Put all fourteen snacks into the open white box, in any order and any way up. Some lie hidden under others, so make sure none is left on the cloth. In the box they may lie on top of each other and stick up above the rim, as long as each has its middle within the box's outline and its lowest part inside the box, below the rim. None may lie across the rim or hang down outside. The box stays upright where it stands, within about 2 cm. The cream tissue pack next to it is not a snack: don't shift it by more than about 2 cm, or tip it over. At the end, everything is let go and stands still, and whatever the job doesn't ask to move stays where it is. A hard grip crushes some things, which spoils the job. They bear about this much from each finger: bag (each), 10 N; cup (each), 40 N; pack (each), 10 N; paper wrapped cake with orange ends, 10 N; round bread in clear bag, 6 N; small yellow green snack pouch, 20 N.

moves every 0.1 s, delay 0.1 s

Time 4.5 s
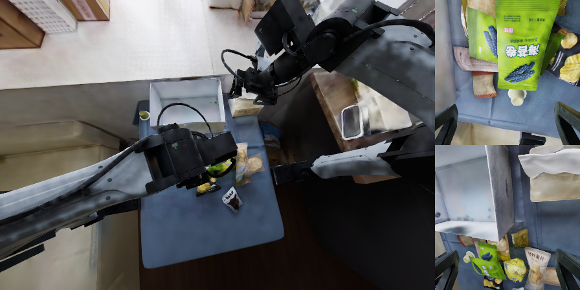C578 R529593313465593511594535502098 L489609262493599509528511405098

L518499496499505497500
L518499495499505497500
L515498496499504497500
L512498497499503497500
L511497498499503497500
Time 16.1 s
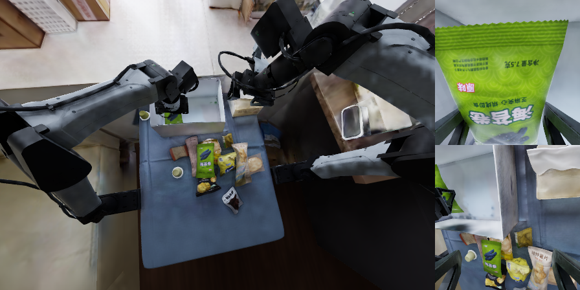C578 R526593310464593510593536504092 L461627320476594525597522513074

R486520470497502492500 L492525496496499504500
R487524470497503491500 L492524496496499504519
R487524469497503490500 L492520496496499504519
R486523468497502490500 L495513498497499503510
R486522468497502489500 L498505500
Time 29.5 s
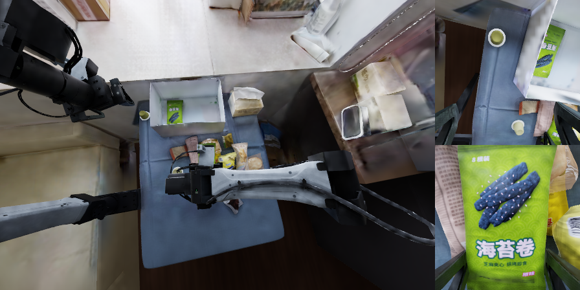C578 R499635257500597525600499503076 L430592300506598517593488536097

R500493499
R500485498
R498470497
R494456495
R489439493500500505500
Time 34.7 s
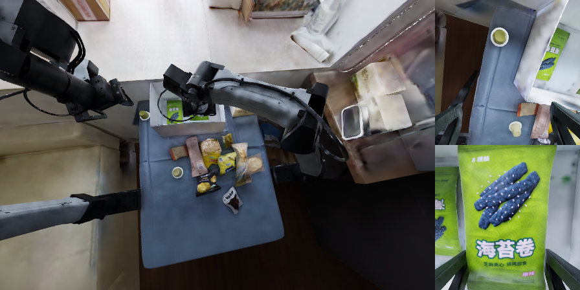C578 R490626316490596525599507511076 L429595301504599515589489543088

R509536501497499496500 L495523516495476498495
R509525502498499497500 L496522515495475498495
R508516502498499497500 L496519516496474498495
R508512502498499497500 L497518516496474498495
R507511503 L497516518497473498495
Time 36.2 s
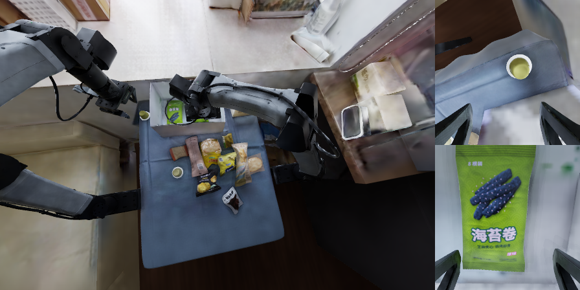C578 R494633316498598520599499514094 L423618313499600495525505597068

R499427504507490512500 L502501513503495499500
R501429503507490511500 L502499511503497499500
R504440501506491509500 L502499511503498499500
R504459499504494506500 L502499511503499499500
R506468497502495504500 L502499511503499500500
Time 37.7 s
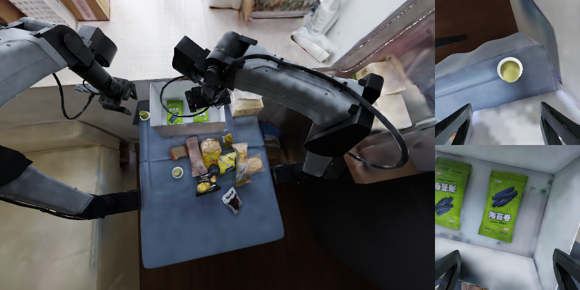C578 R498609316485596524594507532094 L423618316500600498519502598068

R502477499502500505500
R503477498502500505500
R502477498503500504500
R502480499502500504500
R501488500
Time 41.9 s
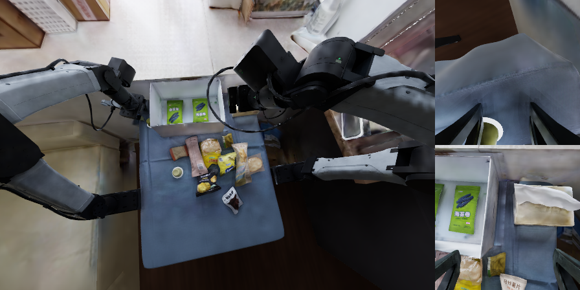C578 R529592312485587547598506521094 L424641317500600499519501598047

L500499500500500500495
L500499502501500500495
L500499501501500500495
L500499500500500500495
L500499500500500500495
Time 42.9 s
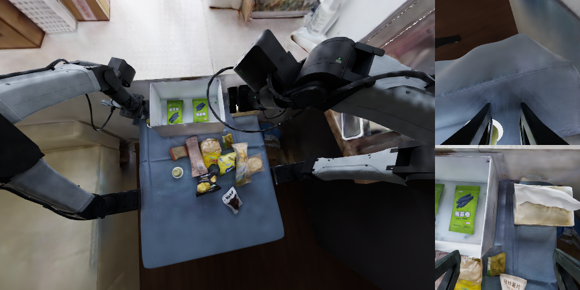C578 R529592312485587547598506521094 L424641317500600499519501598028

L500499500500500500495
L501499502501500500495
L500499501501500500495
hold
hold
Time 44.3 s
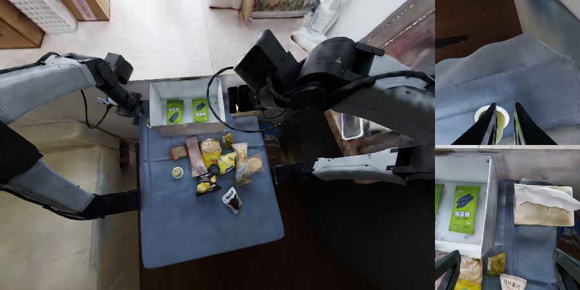C578 R529592312485587547598506521094 L423635316499600496519504598019

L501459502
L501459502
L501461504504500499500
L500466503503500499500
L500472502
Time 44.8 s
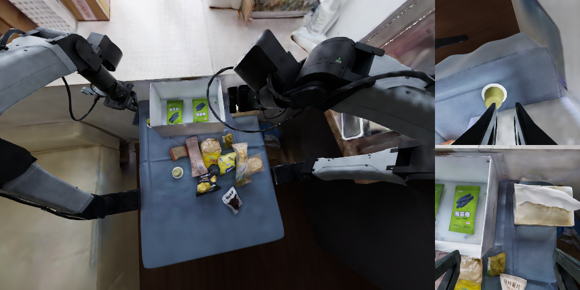C578 R529592312485587547598506521094 L423622317499600496519504598019

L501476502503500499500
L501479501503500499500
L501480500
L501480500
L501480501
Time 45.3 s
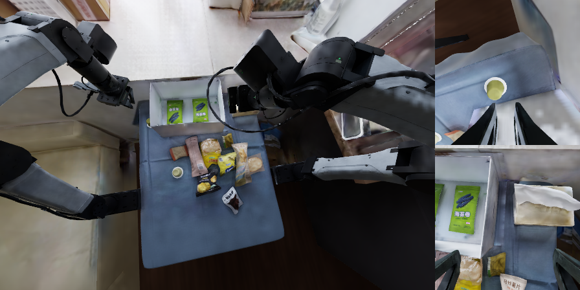C578 R529592312485587547598506521094 L423617317499600496519504598019

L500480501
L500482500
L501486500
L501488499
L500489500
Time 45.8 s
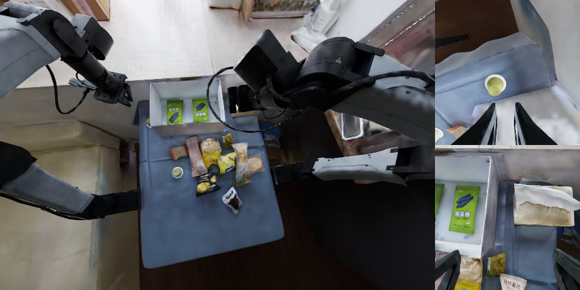C578 R529592312485587547598506521094 L423614317499600497519503598019

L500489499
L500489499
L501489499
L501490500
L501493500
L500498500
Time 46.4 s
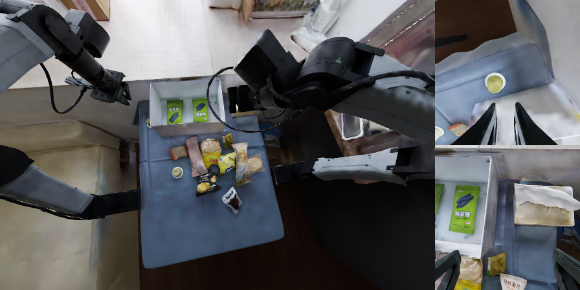C578 R529592312485587547598506521094 L423611317500600499519501598019

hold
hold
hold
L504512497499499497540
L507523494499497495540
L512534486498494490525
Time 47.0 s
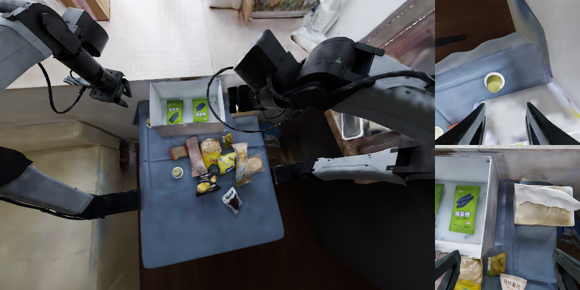C578 R529592312485587547598506521094 L424612317500600500519500598050

L515539478496491485507
L517538475495489483500
L517536475494488482500
L516537479494490485500
L514539482494492488500
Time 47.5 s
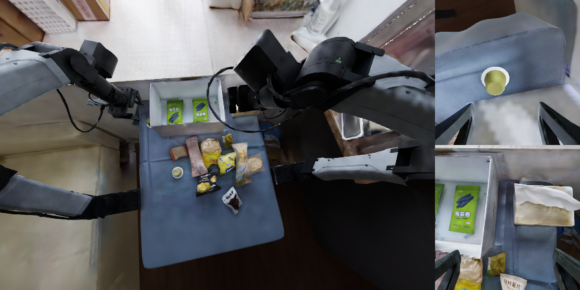C578 R529592312485587547598506521094 L429625312517599501509497600065

L510537486495495492500
L507535488495497495500
L505532490495498497500
L504531489495499498500
L502528488493499499500
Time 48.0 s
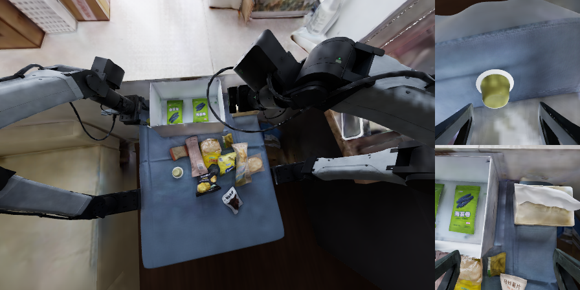C578 R529592312485587547598506521094 L432634311525597504503495600065

L501524487493499499500
L501521488494499499500
L501520489494500499500
L501519489494500499500
L501518489494500499500
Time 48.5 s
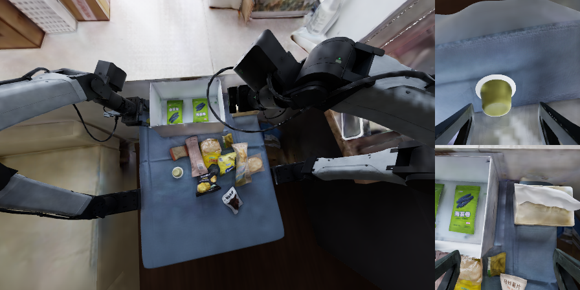C578 R529592312485587547598506521094 L432636311525597503502496600065

L501515491495500500500
L501509495
L500504498499500500495
L500502499500500500495
L500501499500500500495
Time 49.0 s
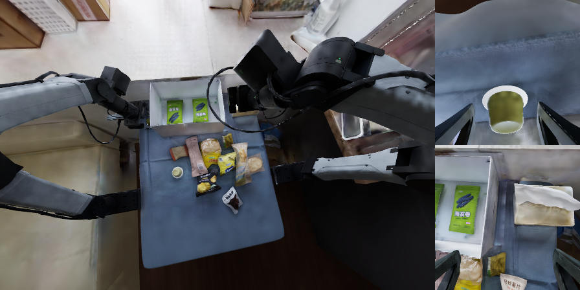C578 R529592312485587547598506521094 L432640308525597499502501600062

L500500500500500500495
L500500500500500500495
L500500500500500500495
L500500500500500500495
L500500500500500500495
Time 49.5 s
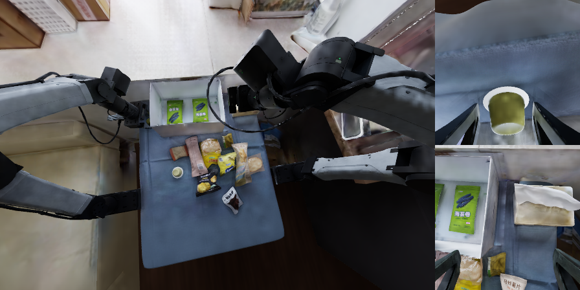C578 R529592312485587547598506521094 L432640308525597498502501600053

L500500500500500500495
L500500500500500500495
L500500500500500500495
L500500500500500500495
L500500500500500500495
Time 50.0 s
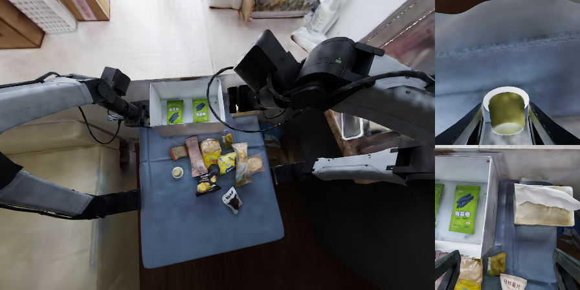C578 R529592312485587547598506521094 L432640308525597498502501600044

L500500500500500500495
L500500500500500500495
L500500500500500500495
L500500500500500500495
L500500500500500500495
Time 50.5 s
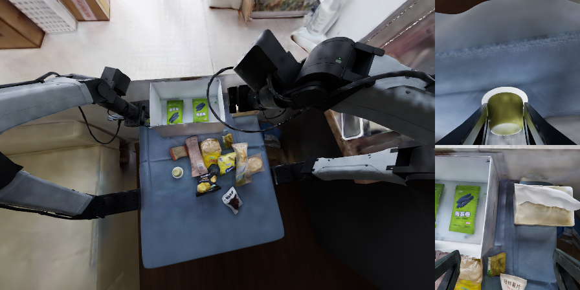C578 R529592312485587547598506521094 L432640308525597498502501600035

L500500500500500500495
L500500500500500500495
L500500500500500500495
L499492500500500500508
L498485500
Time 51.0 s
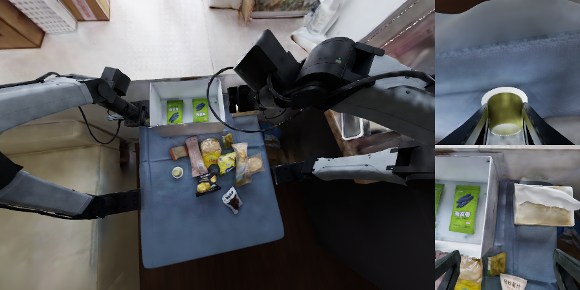C578 R529592312485587547598506521094 L432640308525597498502501600034

L497470501
L497455504
L497435511506501499500
L495421516509500498500
L494422516510500498500
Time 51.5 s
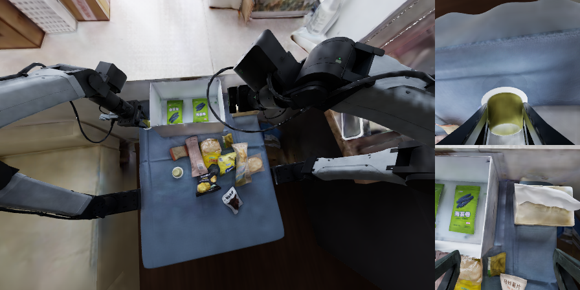C578 R529592312485587547598506521094 L431631304524597490502510600034

L494430513509501498500
L497452510508502499500
L498470509508502499500
L499480506506502499500
L498481505506502499500
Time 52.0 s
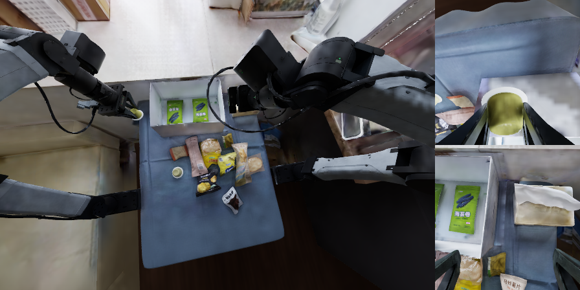C578 R529592312485587547598506521094 L430615307525597494501506600034

L498481505506502499500
L499482505506502499500
L499484504505501499500
L499489503504501499500
L499495501
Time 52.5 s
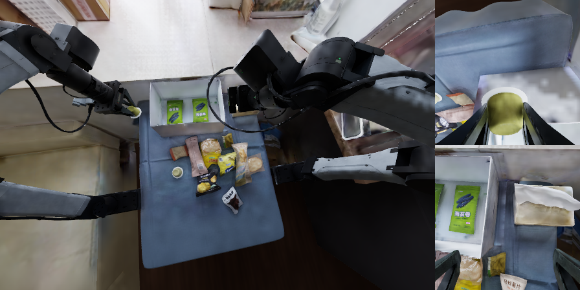C578 R529592312485587547598506521094 L430611308525597498502502600034

hold
hold
hold
L502491500500501500500
L504481500500502501500
L517475504501504500500
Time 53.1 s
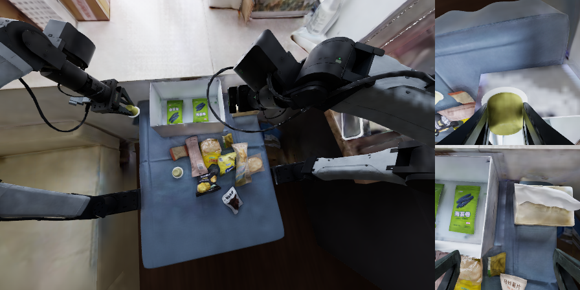C578 R529592312485587547598506521094 L429609307526597498503502600034

L528477507501506501500
L531486506500506501500
L537503506497507502500
L539514505496506502500
L542519505496506503500
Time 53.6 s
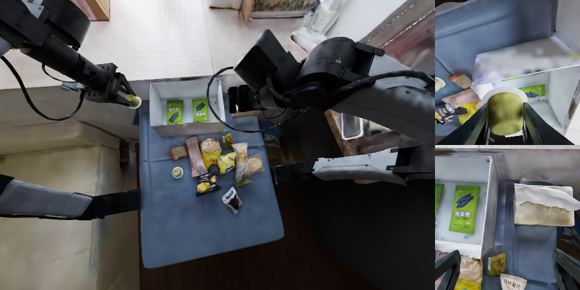C578 R529592312485587547598506521094 L439597310527596500512496599034

L543521505496506503500
L542522506497506503500
L540525505496506503500
L539529505496506504500
L539532505497506504500
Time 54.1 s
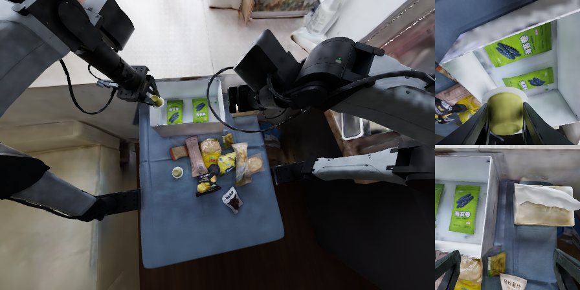C578 R529592312485587547598506521094 L457601313527596497524496597034

L537534503497506504500
R500502493499499499495 L534538503497506504500
R500504486499498499495 L532542504498506504500
R501506483498499498495 L530544505499506503500
R502511470497497497495 L524546503499506503500
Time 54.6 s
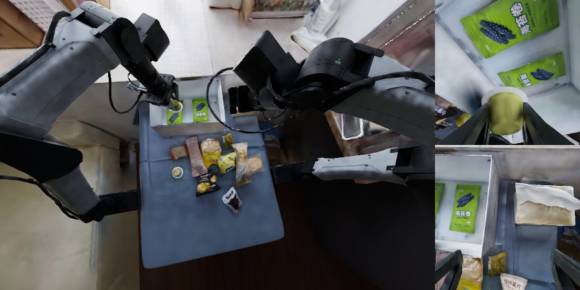C578 R528593311485587547597506522090 L470611314525596493534498594034

R503512462496497496495 L518547502499505503500
R505511460496497496500 L512546499498505504500
R505507460496497497500 L505550494495504506500
R506507459496497497500 L502551492495504506500
R506508458495497497500 L501549492495503506500
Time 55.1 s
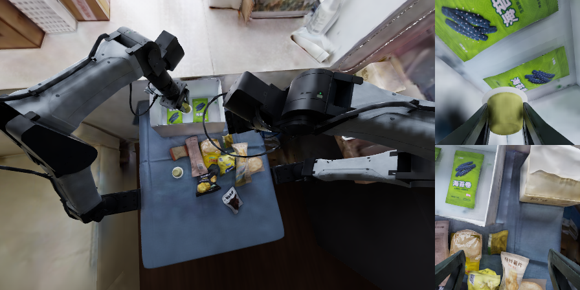C578 R527599296488591540596500529084 L477620317527596494538495592034

R505509457494496497500 L499544491495502506500
R506509457494496497500 L499541491496502505500
R506510456493496497500 L499539490496502505500
R506511456493495496500 L499533490495502505500
R506511456492495496500 L499528491496502505500
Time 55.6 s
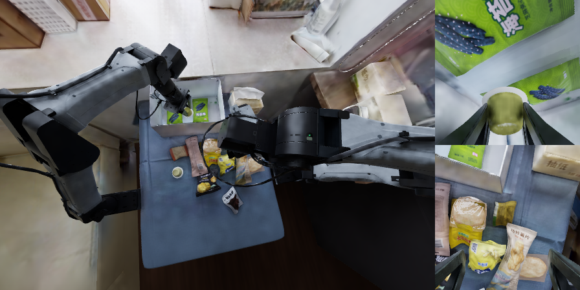C578 R527603279490594532593497538084 L477628317526596494539495592034

R506512456492495496500 L500526492496502505500
R506515456491495495500 L499526491496501505500
R506517455491495494500 L499526492496501505500
R507518456491494493500 L499525491496501505500
R508519456491494492500 L499521492497501505519
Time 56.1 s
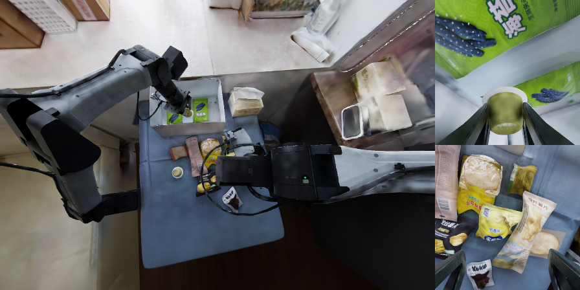C578 R526607261490597522588498547084 L477630316525596492540497592034

R508518456491494493500 L499513495498501503519
R508518456492495493500 L500505499500500501510
R508518456492495494500
R507518456492495494500
R507517457492496494500
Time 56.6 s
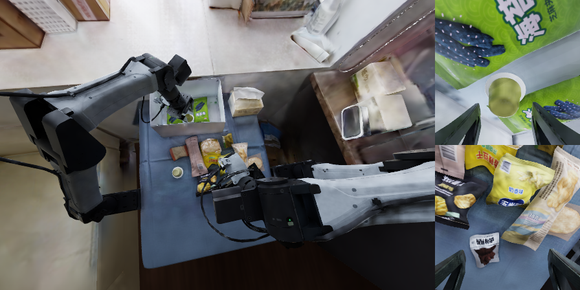C578 R527612244495599512582497557084 L477635314522597490541500591052

R506517456493496495500 L500490500
R504516456493496496500 L500481500
R503512464494497497500 L501478502
R503509473495499497500 L502464506505502498500
R502505478496500498500 L501453506508505497500
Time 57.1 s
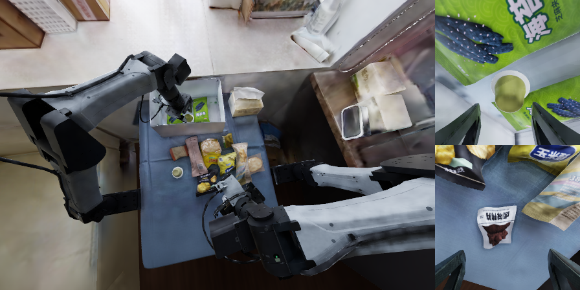C578 R528619228500600504577497563084 L476633313521597488541503591052

R500503480497500499500 L500447506510506496500
R499501485 L498439506514509494500
R497498490 L496435505516510493500
R497497494 L494438504515510494500
R497497495 L491449501513508495500
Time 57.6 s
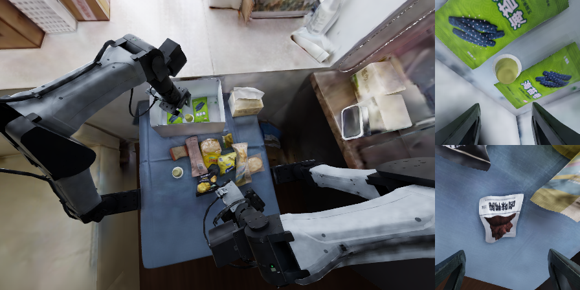C578 R529621223503600502577497564084 L475620314523597495548494588052

R497497495 L492466500508506497500
R497497495 L491472499506504498540
R498497496 L491474499506504498540
R499498497 L491471499506503498524
L490470499506503498506
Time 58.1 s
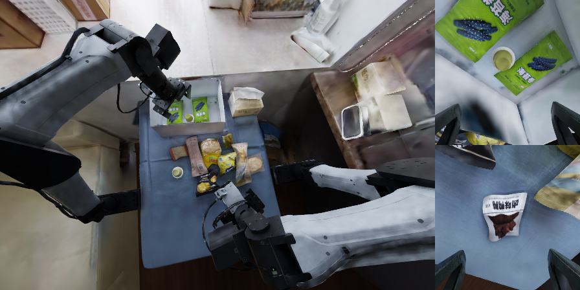C578 R528620222502600501577498563084 L474612313524597500554487583093

L490471500506502498500
L490472500506502498500
L489473500505502498500
L489474500505501498500
L490477501504501498500
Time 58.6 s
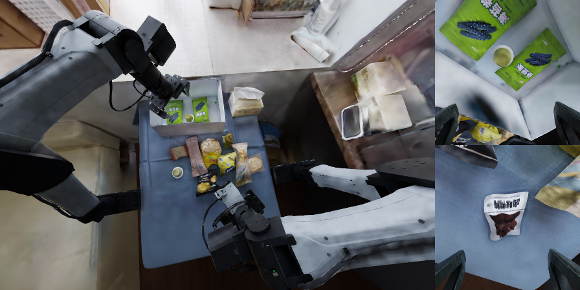C578 R528620222502600501577498563084 L473608313525597502557484581097

L492479501504500498500
L492480501504500498500
L493480501504500498500
L493480500504500498500
L493480501504500498500
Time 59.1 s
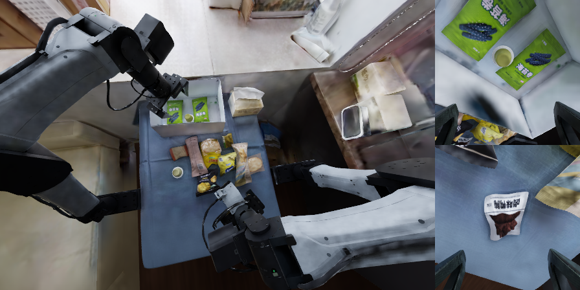C578 R528620222502600501577498563084 L472607313525597502557483580097

L494483500503500498500
L497491500
L499498500
hold
hold
